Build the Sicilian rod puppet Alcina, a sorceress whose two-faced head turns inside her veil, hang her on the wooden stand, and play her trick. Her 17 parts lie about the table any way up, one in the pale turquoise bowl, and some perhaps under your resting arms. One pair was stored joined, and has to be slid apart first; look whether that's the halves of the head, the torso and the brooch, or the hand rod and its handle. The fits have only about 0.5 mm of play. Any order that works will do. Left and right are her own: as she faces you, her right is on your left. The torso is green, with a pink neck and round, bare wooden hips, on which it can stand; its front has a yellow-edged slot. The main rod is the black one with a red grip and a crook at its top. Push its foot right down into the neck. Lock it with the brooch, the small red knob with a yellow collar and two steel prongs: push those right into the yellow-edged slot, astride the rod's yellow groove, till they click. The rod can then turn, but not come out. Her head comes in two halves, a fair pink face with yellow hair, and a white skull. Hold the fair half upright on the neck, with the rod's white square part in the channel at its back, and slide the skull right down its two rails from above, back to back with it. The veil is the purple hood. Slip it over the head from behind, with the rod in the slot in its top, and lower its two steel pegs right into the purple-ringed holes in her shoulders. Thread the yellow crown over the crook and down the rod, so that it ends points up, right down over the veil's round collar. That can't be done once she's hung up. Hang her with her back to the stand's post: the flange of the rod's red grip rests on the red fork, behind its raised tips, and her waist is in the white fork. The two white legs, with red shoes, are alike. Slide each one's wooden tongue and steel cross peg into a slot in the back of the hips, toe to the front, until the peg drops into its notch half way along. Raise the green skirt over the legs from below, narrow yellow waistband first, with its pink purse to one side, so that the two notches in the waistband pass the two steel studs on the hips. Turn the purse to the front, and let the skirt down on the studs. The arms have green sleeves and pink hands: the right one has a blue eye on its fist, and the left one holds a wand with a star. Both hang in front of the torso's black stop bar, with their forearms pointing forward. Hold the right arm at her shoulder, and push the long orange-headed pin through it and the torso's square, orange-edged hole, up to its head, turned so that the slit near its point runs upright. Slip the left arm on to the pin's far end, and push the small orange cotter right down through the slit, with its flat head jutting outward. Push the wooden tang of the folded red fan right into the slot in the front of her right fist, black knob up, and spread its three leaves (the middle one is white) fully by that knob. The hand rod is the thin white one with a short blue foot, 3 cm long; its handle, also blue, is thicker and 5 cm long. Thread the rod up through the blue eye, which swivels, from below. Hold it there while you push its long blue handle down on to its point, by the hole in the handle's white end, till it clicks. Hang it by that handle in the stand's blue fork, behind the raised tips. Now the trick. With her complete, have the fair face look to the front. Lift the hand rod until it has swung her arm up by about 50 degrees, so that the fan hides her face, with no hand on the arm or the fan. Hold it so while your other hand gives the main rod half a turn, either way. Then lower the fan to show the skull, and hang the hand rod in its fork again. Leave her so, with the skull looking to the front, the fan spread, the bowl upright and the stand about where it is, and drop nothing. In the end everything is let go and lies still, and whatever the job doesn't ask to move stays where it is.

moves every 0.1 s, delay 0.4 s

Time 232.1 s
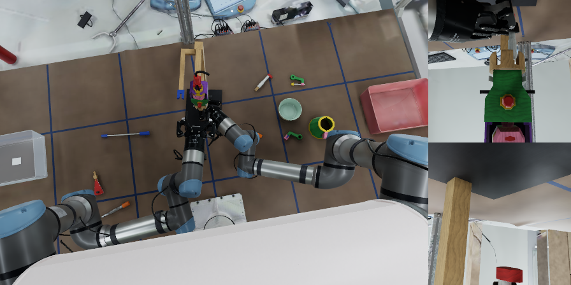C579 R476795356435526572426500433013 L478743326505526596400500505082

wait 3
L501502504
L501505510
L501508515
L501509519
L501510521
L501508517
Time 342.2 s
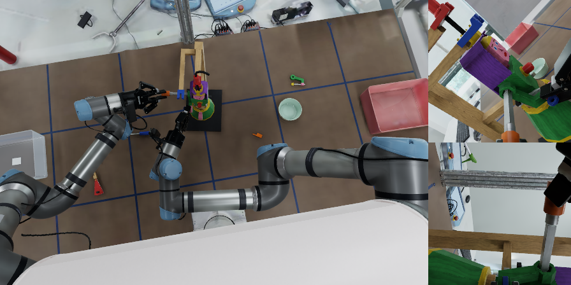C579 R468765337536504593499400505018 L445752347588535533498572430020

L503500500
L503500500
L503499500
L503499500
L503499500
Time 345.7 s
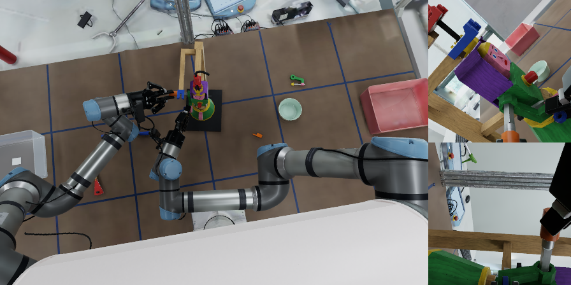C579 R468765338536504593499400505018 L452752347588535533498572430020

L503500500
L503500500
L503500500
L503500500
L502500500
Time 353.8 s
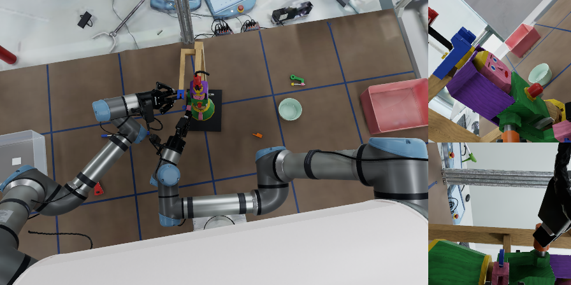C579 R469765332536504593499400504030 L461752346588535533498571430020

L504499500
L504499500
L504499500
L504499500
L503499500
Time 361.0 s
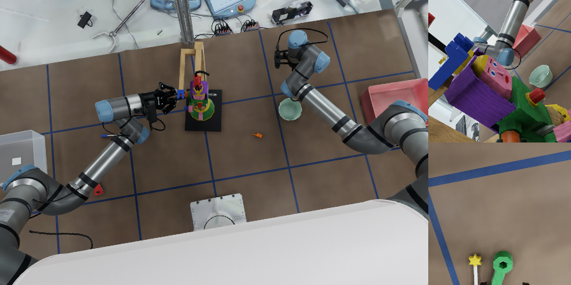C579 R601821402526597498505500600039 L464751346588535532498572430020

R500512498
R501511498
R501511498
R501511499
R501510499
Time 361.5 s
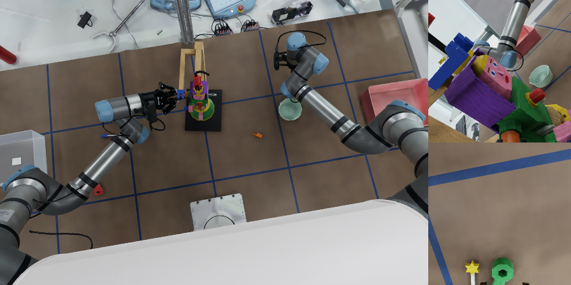C579 R601825402526596498505500600039 L464751346588535532498572430020

R501509499
R501508499
R501508498
R501507498
R501507498
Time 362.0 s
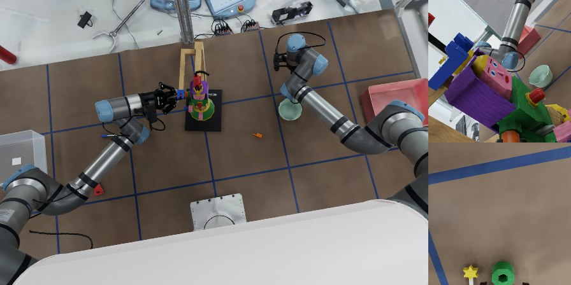C579 R602827402526596498505500600039 L464751346588535532498572430020

R501507498
R501507498
R501507498
R501506498
R501506498
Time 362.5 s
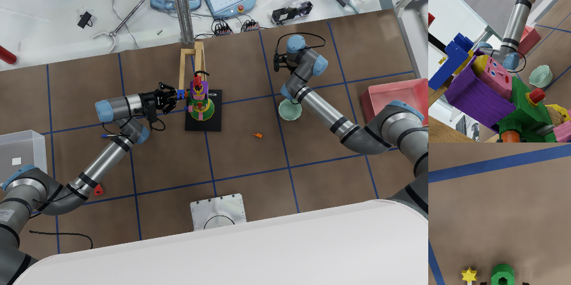C579 R602829402526596498505500600039 L464751346588535532498572430020

R501506499
R501506499
R501506499
R500506499
R500505498
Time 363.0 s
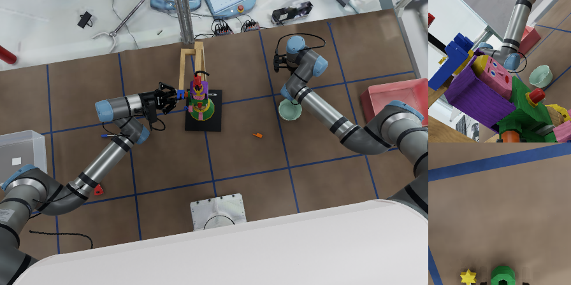C579 R602830402526596498505500600039 L464751346588535532498572430020

R500504498
R499503498
R500503498
R500503498500499500460
R500502499500499500460
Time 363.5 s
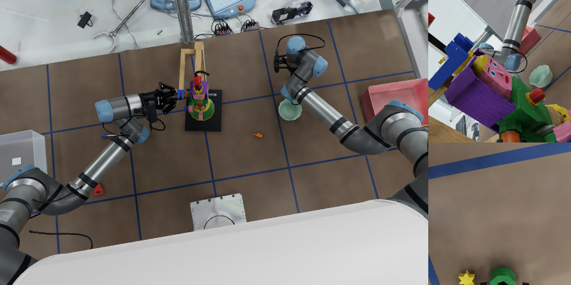C579 R603831402526596498505500600039 L464751346588535532498572430020

R500502499500499500460
hold
R501501499500500500472
R501501499500500500474
R501501499500500500474
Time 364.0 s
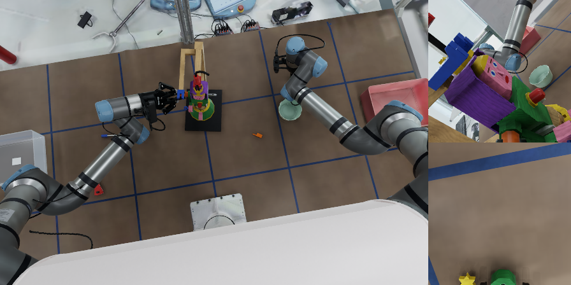C579 R602832401526596499504500600033 L464751346588535532498572430020

R501500499500500500474
hold
R500500500
hold
R499495498
R499494498
R500493498
R499494499
R499495500
R499496501
R499496501
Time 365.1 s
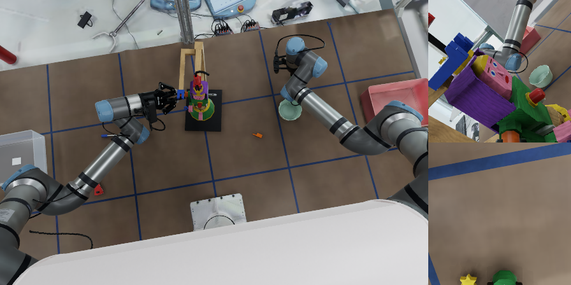C579 R603832401526596499504500600025 L464751346588535532498572430020

R499497501
R500497501
R500498501
hold
hold
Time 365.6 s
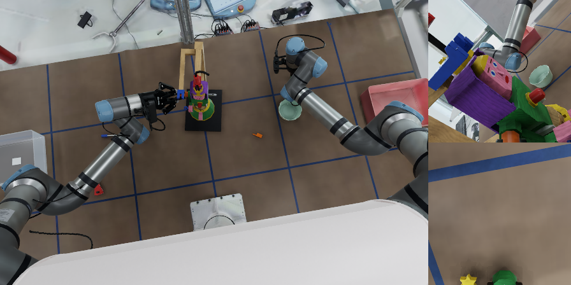C579 R602831401526596498504501600025 L464751346588535532498572430020

hold
R500486499500500501490
R499472498500500502490
R490451491500500511490
R481435485500500519490
R467425474500500527490
R456420465500501533490
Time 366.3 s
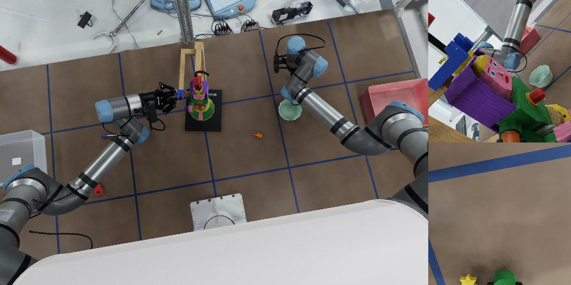C579 R602829401526597499504500600025 L464751346588535532498572430020

R446421457500501536490
R439423452500501537490
R434426448500501537490
R431429446500500537490
R429432444500500537490
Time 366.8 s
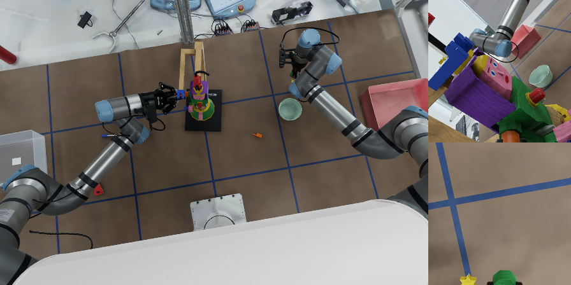C579 R595811396506600499504501600025 L464751346588535532498572430020

R427434443500500537490
R425437442499500537490
R424439442499500537490
R421443441499500537490
R420445441499500537490
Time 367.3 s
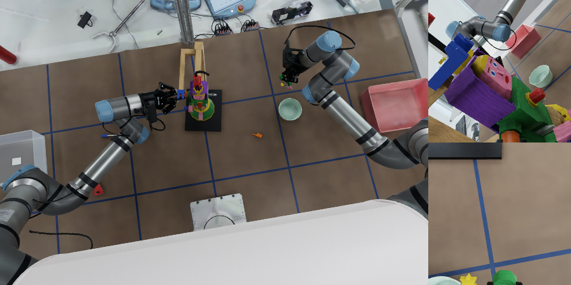C579 R575789381467594500505502600025 L464751346588535532498572430020

R418449443499500537490
R416451445499501537490
R412453448499500537490
R409455451498500537490
R410462459498500535490
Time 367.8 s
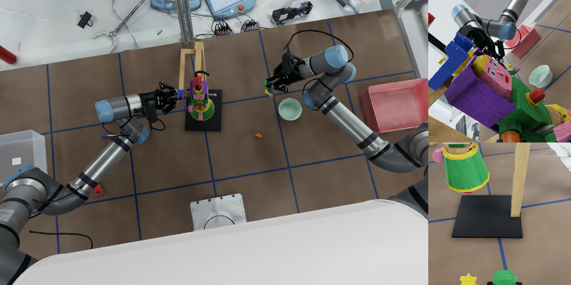C579 R551770365434575501505503600025 L464751346588535532498572430020

R412468465498500533490
R422478476499501526490
R432486485499501519490
R445493492499501512490
R456497496499500506490
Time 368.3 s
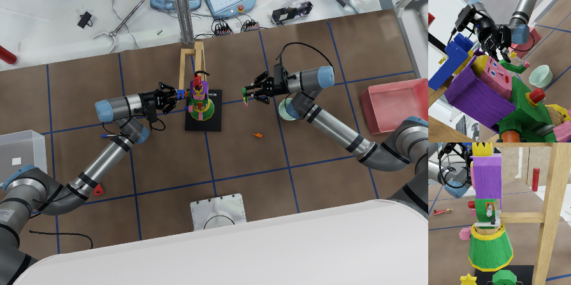C579 R525756350411545501503504600025 L464751346588535532498572430020

R469500498499500503490
R480501499
R489502499
R494503499
R496503499
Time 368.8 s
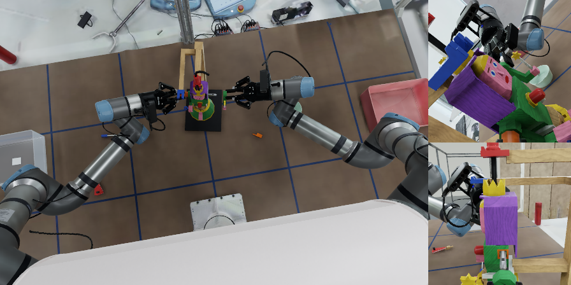C579 R506751346404527502503505600025 L464751346588535532498572430020

R498503500
R499502500
hold
hold
hold
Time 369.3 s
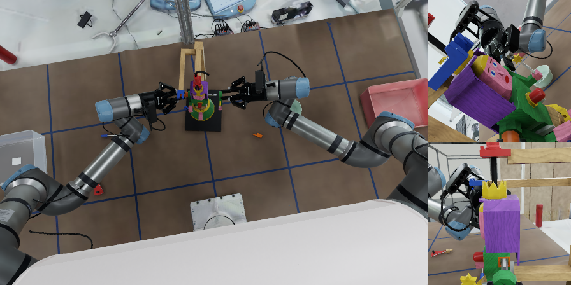C579 R502751346404526501503506600025 L464751346588535532498572430020

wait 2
R501500500
R501501500
R501502500500500501490
R502503500
R502504501
R501504501
R501503500
R500502500
hold
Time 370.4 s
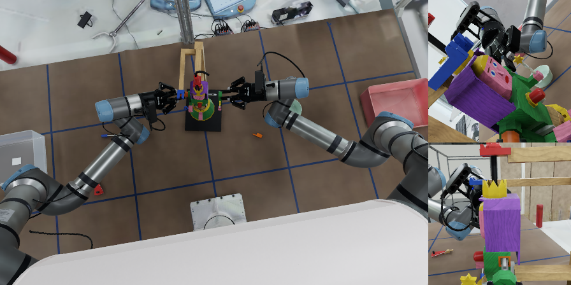C579 R502752346403526501503506600025 L464751346588535532498572430020

hold
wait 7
R499500500
R498500500
R497500500
R496500500
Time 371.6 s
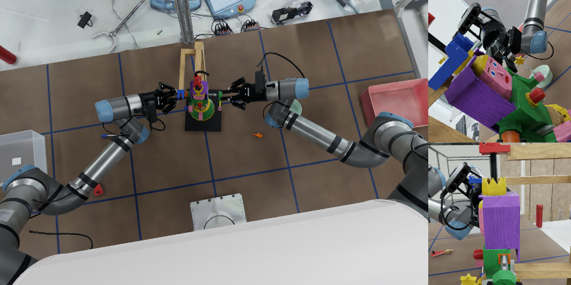C579 R502753346403526501503506600025 L464751346588535532498572430020

R496499500
R495499500
R495499500
R496499500
R495499500
R495499500
R496498500
R496498500
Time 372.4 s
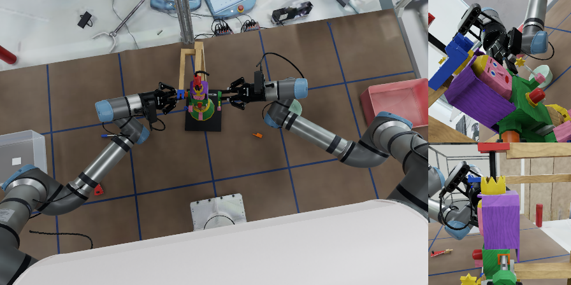C579 R501753346403526501503507600025 L464751346588535532498572430020

R496498500
R495499500
R495499500
R496499500
R496499500
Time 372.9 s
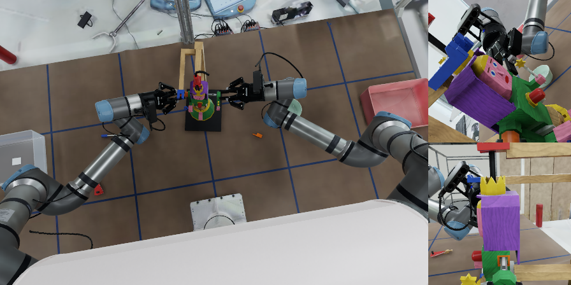C579 R500753346403526501503507600025 L464751346588535532498572430020

R495499500
R495499500
R495499500
R496499500
R496498500
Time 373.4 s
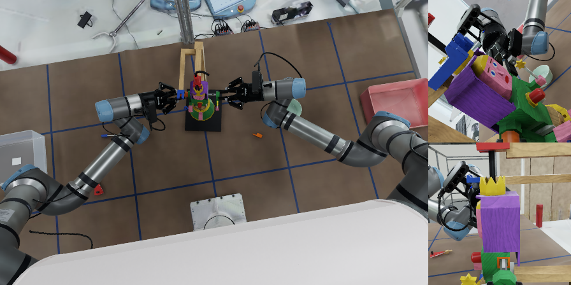C579 R499753346403526501503507600025 L464751346588535532498572430020

R496499500
R496499500
R496499500
R496499500
R496499500
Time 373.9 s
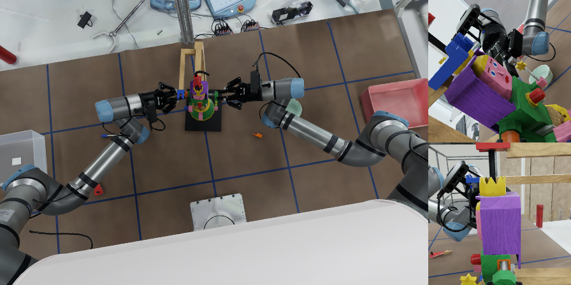C579 R498753346403526501503506600025 L464751346588535533498572430020

R496499500
R496499500
R496499500
R496499500
R496499500
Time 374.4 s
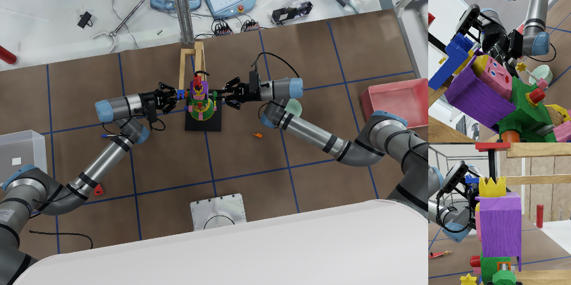C579 R497753346403526501503506600025 L464751346588535533498572430020

R496499500
R497499500
R497499500
R497499500
R496499500
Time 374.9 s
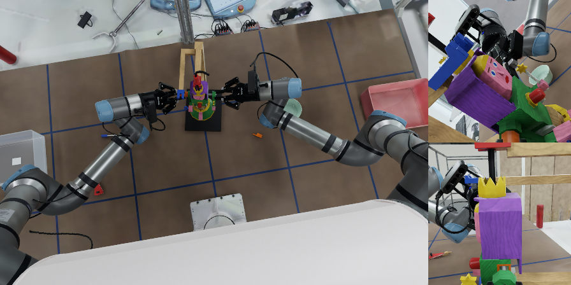C579 R495753346403526501503506600025 L464751346588535532498572430020

R496499500
R496499500
R496499500
R496499500
R496499500
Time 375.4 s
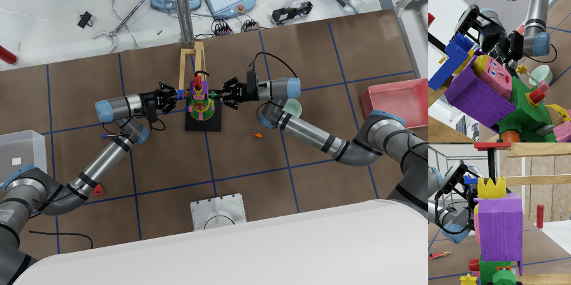C579 R494753346403526501503506600025 L464751346588535532498572430020

R496499500
R496499500
R496499500
R497499500
R497499500
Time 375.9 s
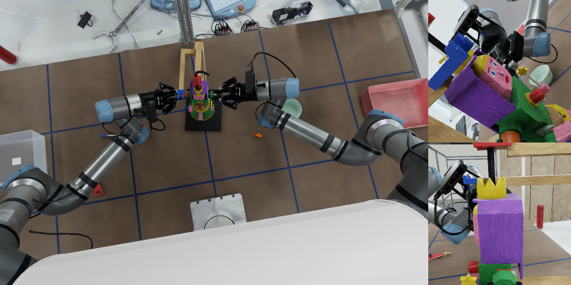C579 R493753346403526501503506600025 L464751346588535532498572430020

R497499500
R497499500
R498499500
hold
hold
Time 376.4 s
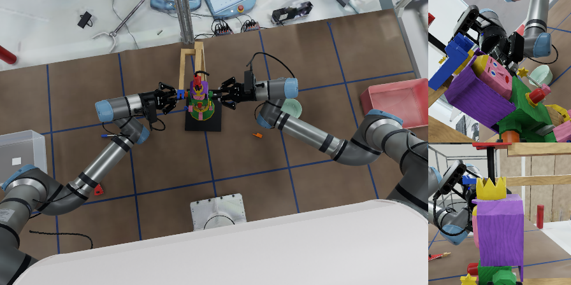C579 R492753346403526501503506600025 L464751346588535532498572430020

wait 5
R500499500501500501514 L500500501499500500515
R500499500501500501509 L500500500499500500515
R500499500501500501509 L500500500499500500515
R500500500500500500509 L500500500500500500515
R500501500500500500507 L500500501500500500514
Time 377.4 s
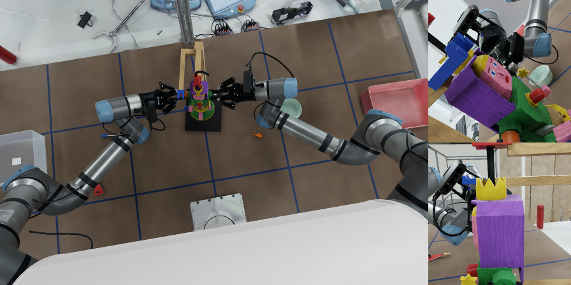C579 R492753346403526501503506600025 L464751346588535532498572430020

R501502500
hold
hold
hold
hold
